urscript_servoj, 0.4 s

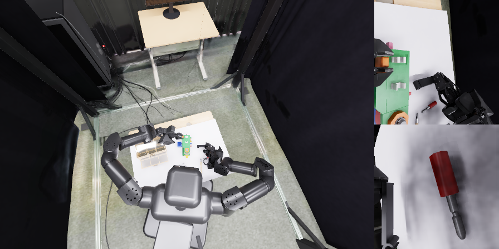R joints -67 -61 120 -125 91 14 51, 408 -171 64, 74 18 -65, -16 98 8, 7. L joints -81 51 -115 -100 62 0 -28, 436 49 129, 8 -84 -54, -100 -9 0, 16. Camera 66 -6 1294, 38 2 -92, 8 -100 2
servoj([-1.1749, -1.0689, 2.0927, -2.1844, 1.5830, 0.2427, 0.8858]) # right
rq_move(238) # right
servoj([-1.4074, 0.8954, -2.0074, -1.7433, 1.0757, -0.0058, -0.4809]) # left
rq_move(216) # left

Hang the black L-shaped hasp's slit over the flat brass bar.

servoj([-1.1459, -1.0441, 2.0997, -2.1433, 1.5957, 0.2687, 0.8716]) # right
rq_move(255) # right
rq_move(255) # left
